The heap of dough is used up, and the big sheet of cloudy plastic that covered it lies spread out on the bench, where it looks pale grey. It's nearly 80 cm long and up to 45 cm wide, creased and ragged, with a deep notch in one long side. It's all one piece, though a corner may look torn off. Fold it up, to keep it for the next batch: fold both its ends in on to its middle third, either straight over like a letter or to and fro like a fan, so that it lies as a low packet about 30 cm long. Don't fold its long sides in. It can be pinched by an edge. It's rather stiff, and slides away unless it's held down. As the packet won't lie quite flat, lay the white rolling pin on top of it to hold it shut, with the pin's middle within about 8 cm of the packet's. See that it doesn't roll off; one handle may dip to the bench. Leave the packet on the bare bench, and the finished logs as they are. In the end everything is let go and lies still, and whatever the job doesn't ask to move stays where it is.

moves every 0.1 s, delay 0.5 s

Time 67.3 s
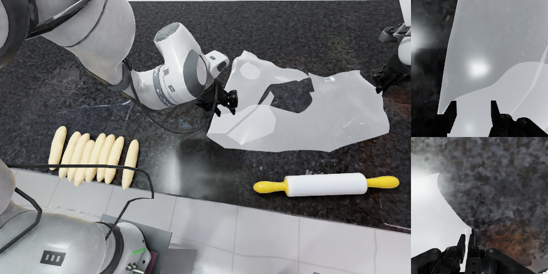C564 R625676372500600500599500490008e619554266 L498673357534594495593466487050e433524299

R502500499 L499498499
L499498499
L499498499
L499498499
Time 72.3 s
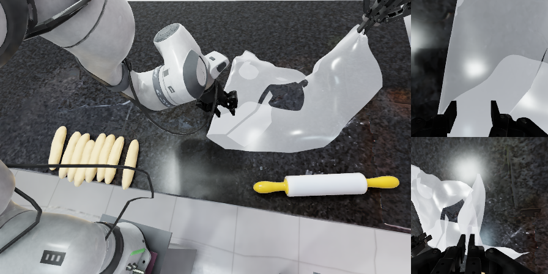C564 R588622384461591486588532465008e608552274 L497673356534594495593466487050e433524299

R455507517502510506492
R454509517503510505492
R456508515502510505492
R454510514502510504492
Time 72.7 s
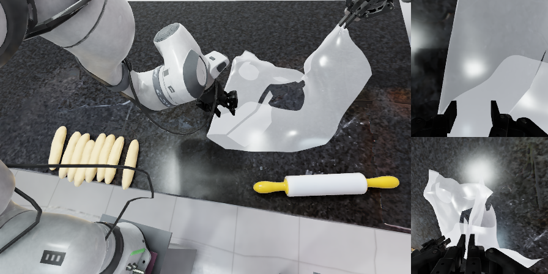C564 R576620389454588491583539460008e608554276 L497673356534594495593466487050e433524299

R452512514503510504492
R455511513503509504492e501506503
R454514512503508504492e500509504
R454517513503509503492
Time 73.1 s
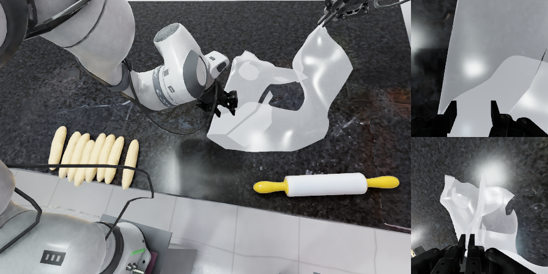C564 R565623395448585498577546455008e608556277 L497673356534594495593466487050e433524299

R463515512502508502492
R462519512502507501492 L496490501
R461521513503507500492 L492480503
R460526514504508500492 L486470506
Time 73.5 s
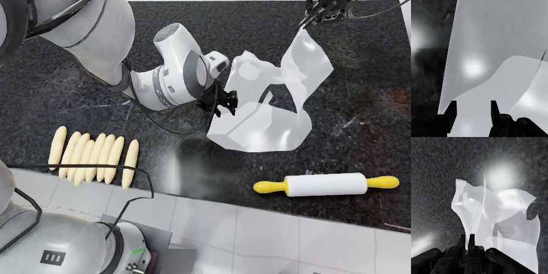C564 R554627399445583504572550452008e608558278 L498673356534594495593466487050e433524299

R460530514504508499492e491515511 L481463508
R464530512504508498492e491516511 L475461512501501499500
R467528511503507498492 L470462514501501497500
R474521509503506499492 L472470511501501497500
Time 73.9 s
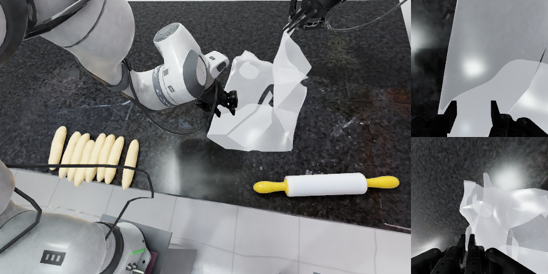C564 R545631402442581509568554450008e607560279 L497673356534594495593466487050e433524299

R478518508502505499492 L471472512500501495500
R481517508502505498492 L471473513500502495500
R482517507502505498492 L471473515501502494500
R481517508503505497492e492511507 L470471519501502494500
